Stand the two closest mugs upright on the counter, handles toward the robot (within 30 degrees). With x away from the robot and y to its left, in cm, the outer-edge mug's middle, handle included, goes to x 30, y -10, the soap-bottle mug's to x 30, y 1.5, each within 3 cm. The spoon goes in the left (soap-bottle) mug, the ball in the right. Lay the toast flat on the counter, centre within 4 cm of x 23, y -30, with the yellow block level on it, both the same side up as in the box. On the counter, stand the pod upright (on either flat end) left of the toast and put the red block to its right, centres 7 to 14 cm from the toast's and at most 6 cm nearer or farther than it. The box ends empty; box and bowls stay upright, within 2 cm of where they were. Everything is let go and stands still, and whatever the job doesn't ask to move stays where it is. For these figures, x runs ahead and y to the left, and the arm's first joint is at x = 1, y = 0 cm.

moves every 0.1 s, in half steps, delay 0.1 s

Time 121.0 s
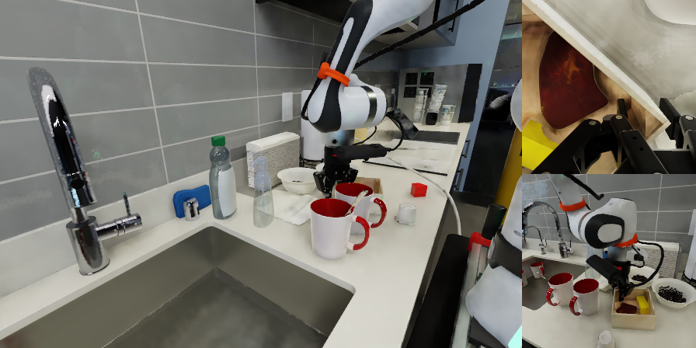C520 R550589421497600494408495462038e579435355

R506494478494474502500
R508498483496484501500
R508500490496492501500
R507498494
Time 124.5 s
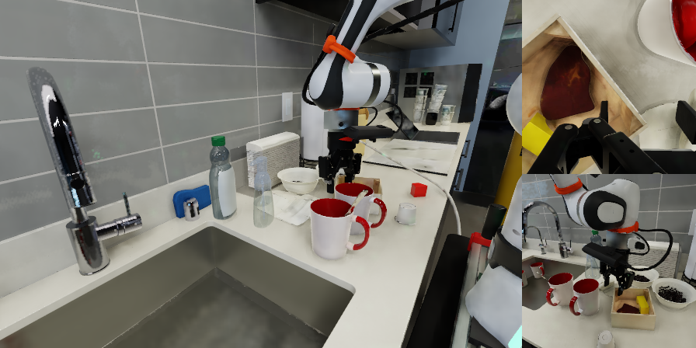C520 R554573415499598482412490453068e584431346

R592464526467516472500
R595482530462518469500
R578524534470516473500
R558558538477512477500
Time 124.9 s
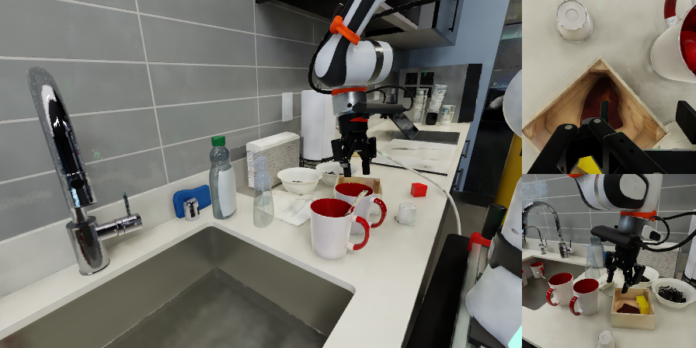C520 R567566416507593465409492460068e586431347

R541580536484508481500
R527568530489506484500
R520562528494504487500
R516552527499504488500
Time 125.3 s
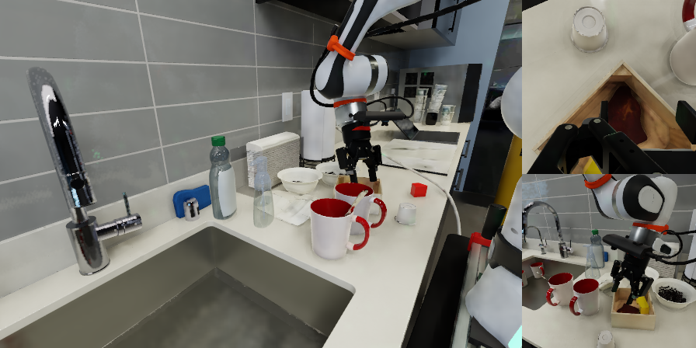C520 R570574417510590457408492463068e584435357

R515546525501502489500
R513544525504502491500
R514542527506502490500
R512542528506502492500
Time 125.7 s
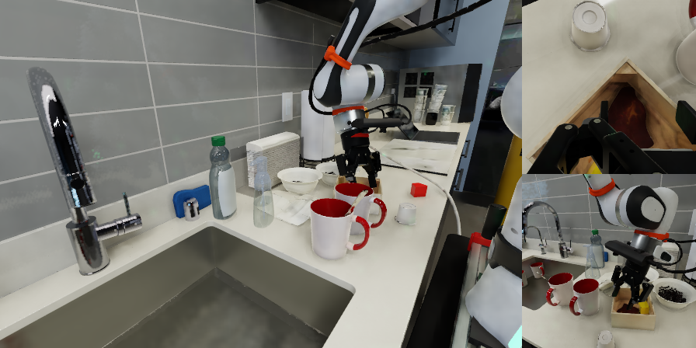C520 R571577417510589456407492463068e583437360

R513546525506502492500
R512550522506502490500
R512552520504502491500
R513550517504502491500
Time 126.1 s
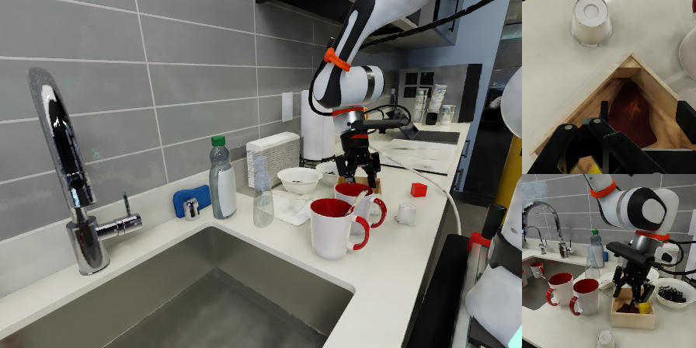C520 R571578418510589456407493463068e582438361

R511546518504502491500
R512540520506502492500
R510530522506502492500
R508524523506502492500
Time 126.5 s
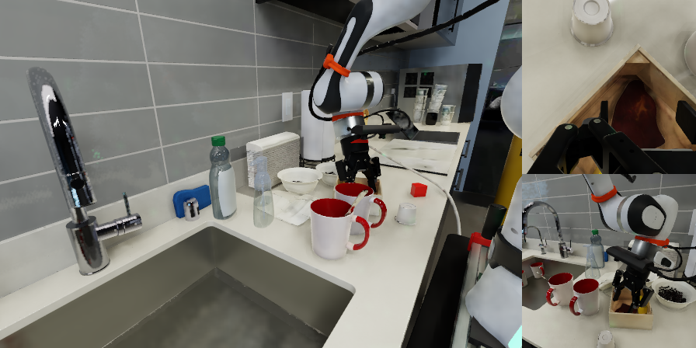C520 R571582417511589455407493463068e582439363

R508522523506502492500
R508520521506502492500
R506516515503500495500
R504510507
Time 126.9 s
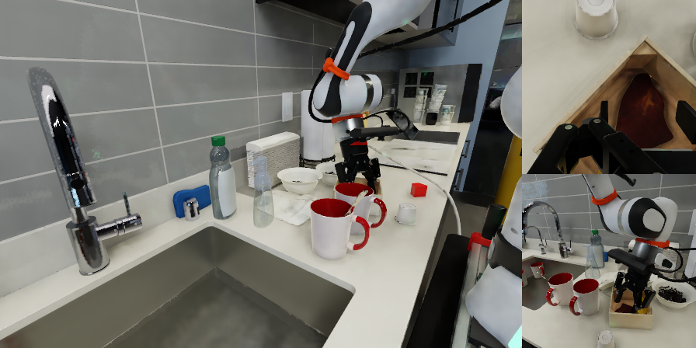C520 R572584419513590457407496464068e581440365

R501502504
hold
R500496500
R499496498
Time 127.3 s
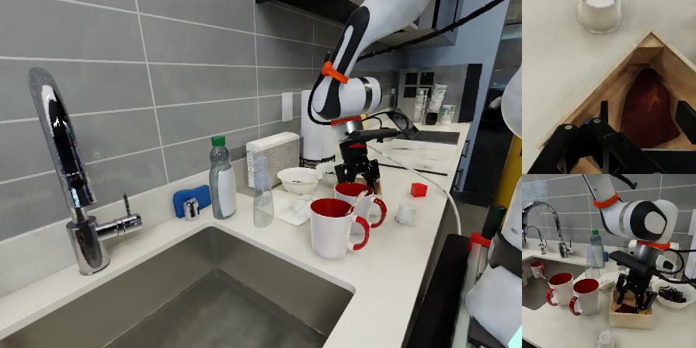C520 R572585420513590458407497464068e581441366

R501496496
R501496496
R501496496
R501496496
R501496496
R501496496
R501496496
R501496496
R501496496
R501496496
R501496496
R501498496
R501498496
R501498496
hold
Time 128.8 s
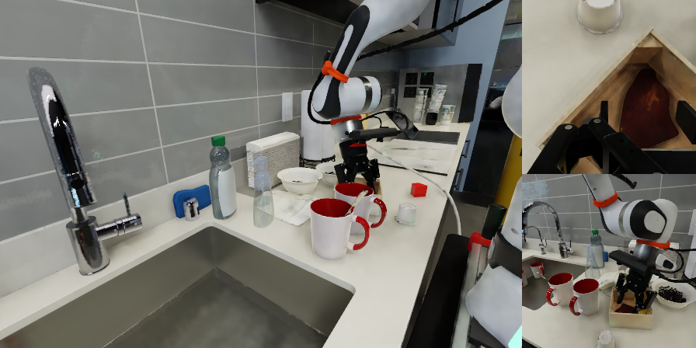C520 R572584420513590458407497464068e581440365

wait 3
R497504497
R496508493
R493512490
R489514489
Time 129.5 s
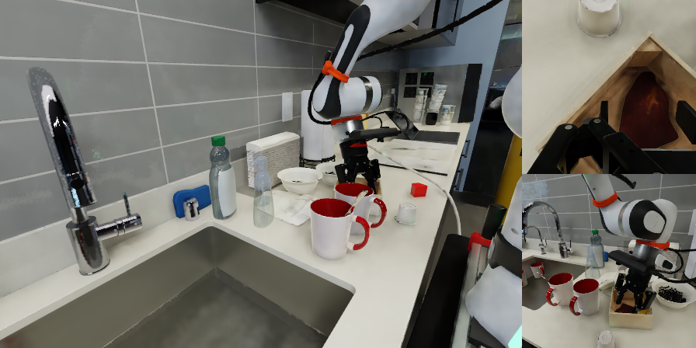C520 R572585419514589457407497464068e581440365

R487514491
R489512497
R490510503
R491510505
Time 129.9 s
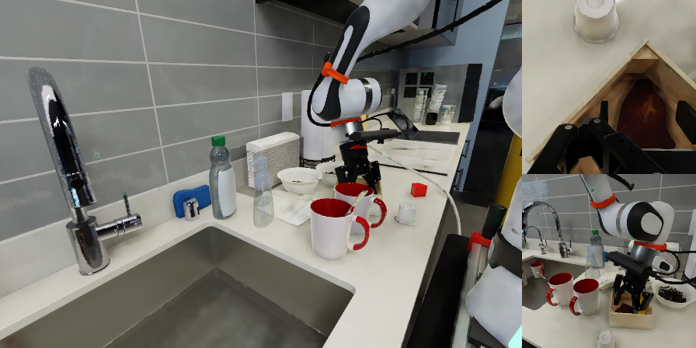C520 R572585417514589456407497463068e580440365

R491508507
R491508507
R493508504
R492506502
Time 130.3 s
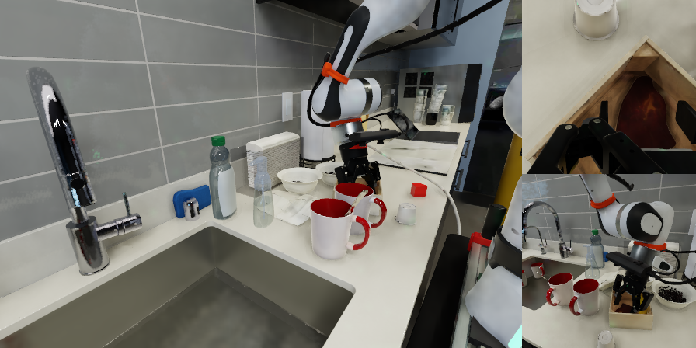C520 R572586418514589457407497463068e580440365

R494506500
R496504499
R496504499
hold
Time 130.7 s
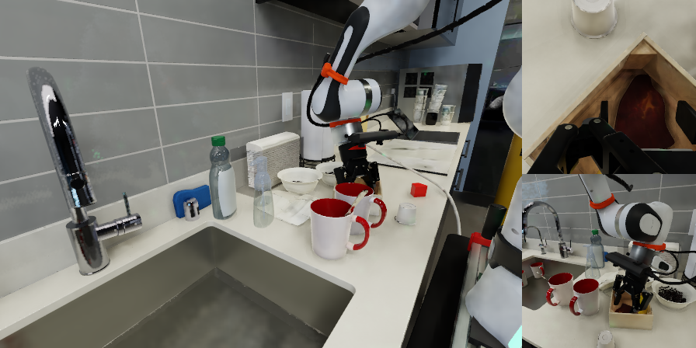C520 R571586418514590458407497463068e580440365

hold
hold
R499508504
R500512506502500499500
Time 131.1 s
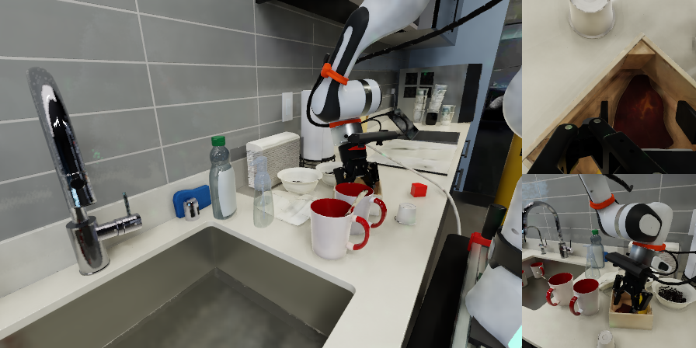C520 R571586418513590458407497464068e580441365

R500516506
R499516504
R500516500
R500512500
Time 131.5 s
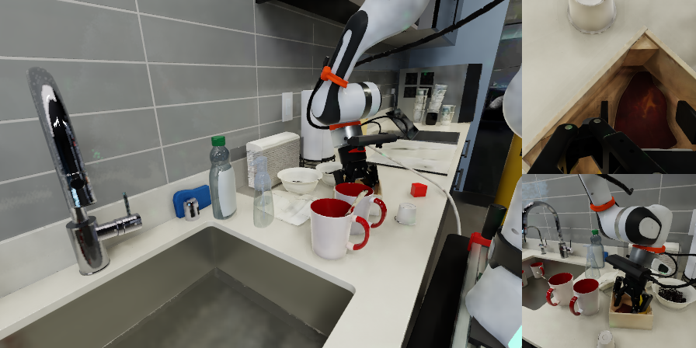C520 R571589418513590458407497464068e580441366

R500506500
hold
hold
hold
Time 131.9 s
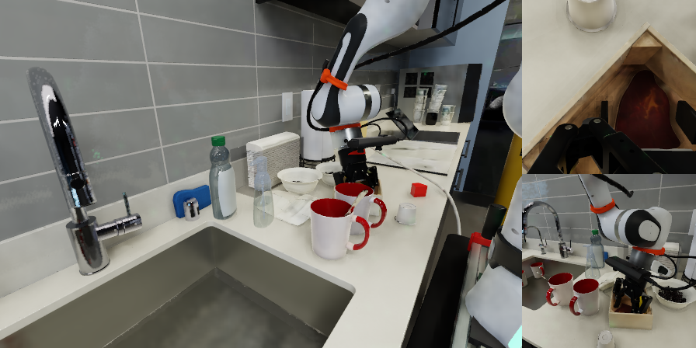C520 R571590418513590458407497464068e580442367

R500498500498500501460
R502498499498500501460
R503480497496500499460
R509460493494500500460
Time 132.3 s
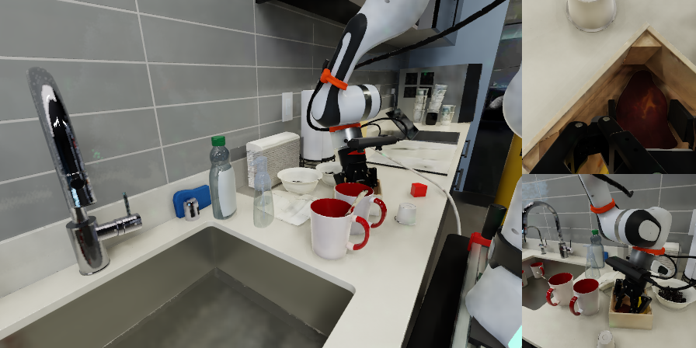C520 R571590418513590458407497464055e580441367

R507430494496500499460
R506402498496500499460
R505390505500500500490
R506390507
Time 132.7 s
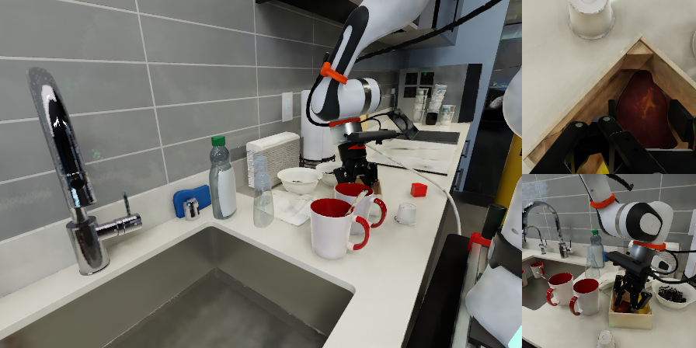C520 R570582418513589457407497464055e581439363

R509418504
R512448499
R513472496
R515484494
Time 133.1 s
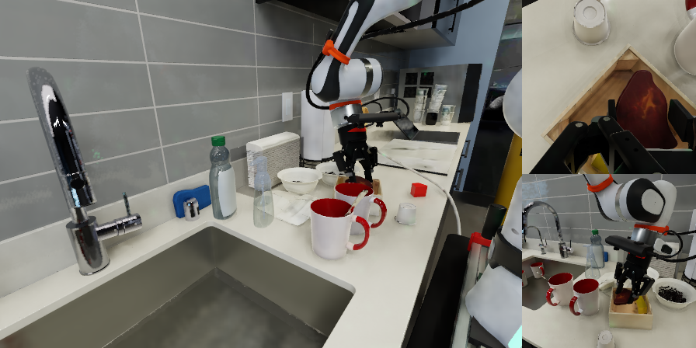C520 R570573419512590459407496464055e583436358

R515488494
R515488494
R512488497
R508488500
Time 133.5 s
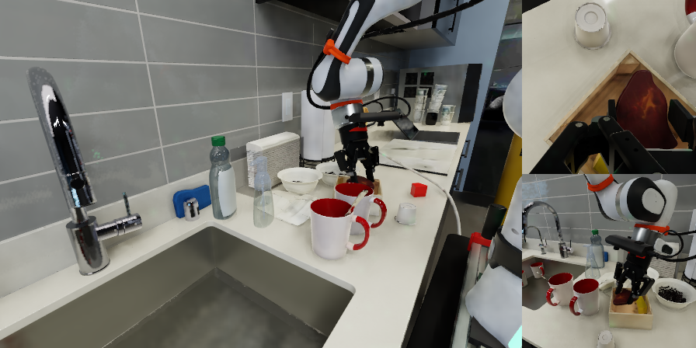C520 R571573418512590457406496465055e583436358

R504490501
R503492503
R501496502
hold
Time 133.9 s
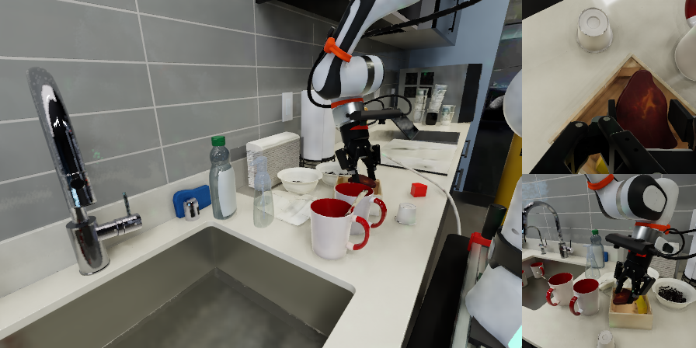C520 R571572419513589457407497464055e583435357

hold
hold
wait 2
R522502506504488501490
R544504511507476502490
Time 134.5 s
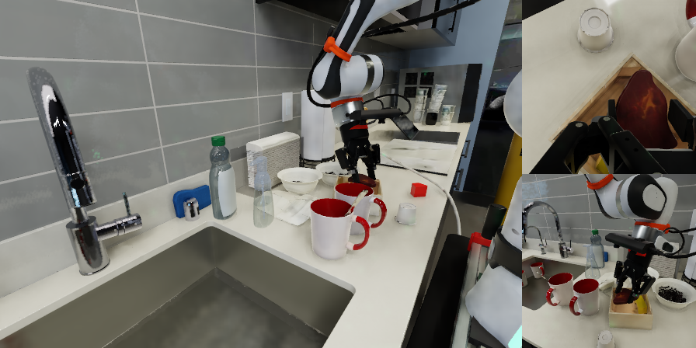C520 R572572419514589458407497463055e583435357

R570504506507462502490
R586506497505456505490
R568506491505464505490
R570506485504464505490
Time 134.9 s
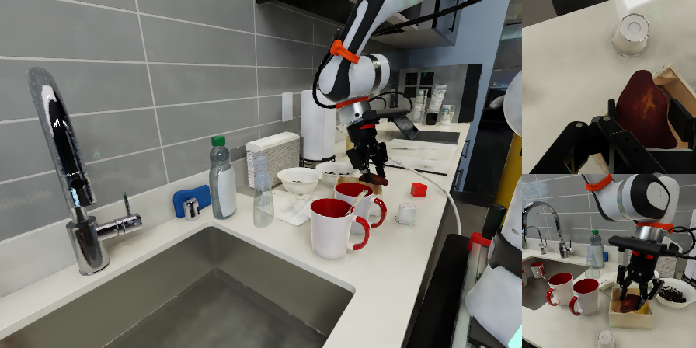C520 R583572420523589461416498446055e584434356

R577506485504458507490
R561506487506466507490
R569506485506464507490
R574506484504460507490
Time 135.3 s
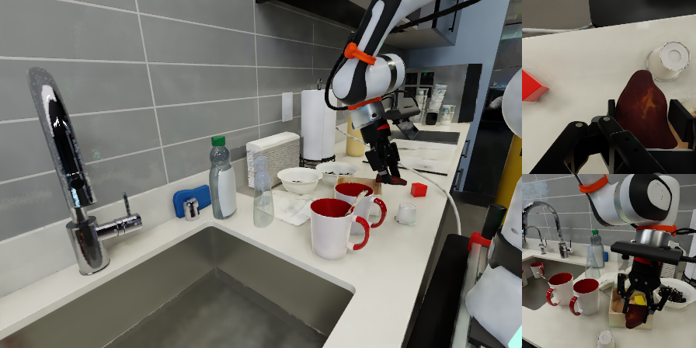C520 R594572419529589465426498432055e587433353

R558506486504466507490
R548534487504470507490
R537554490506476507490
R531570491505478505490
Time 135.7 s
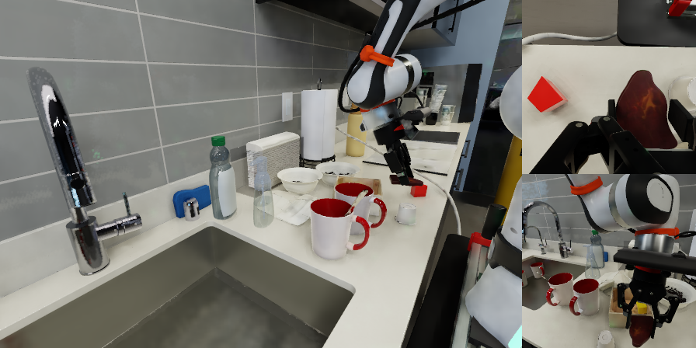C520 R603574417534589471438498422055e589432351

R521562494504484505490
R513560496502490506490
R506556498502494506490
R502554501501496504490
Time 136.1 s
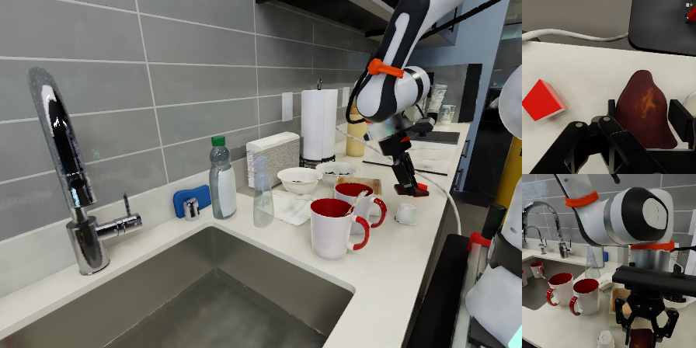C520 R606581416536589472443498418055e589433354

R500550500
R501544502
R499540504
R499536504
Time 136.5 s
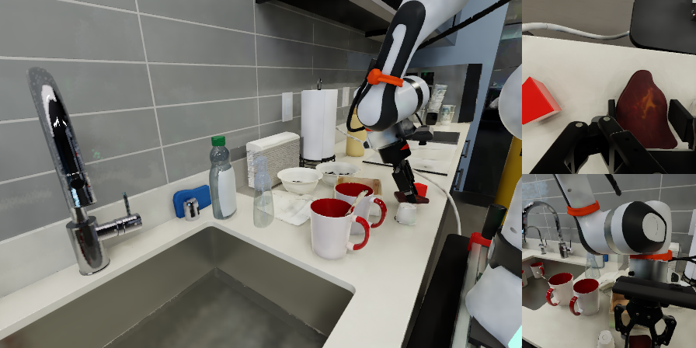C520 R606586415536589472444497417055e588435358

R500534506
R500534506
R500530506
R500524506
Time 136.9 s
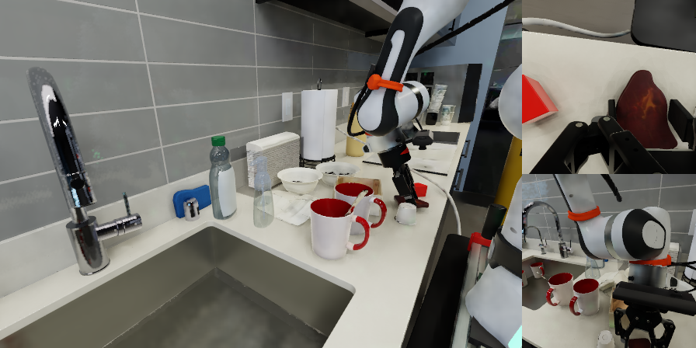C520 R606588415536589472444496417055e587436360

R498520507
R498516509
R498514509
R498514509
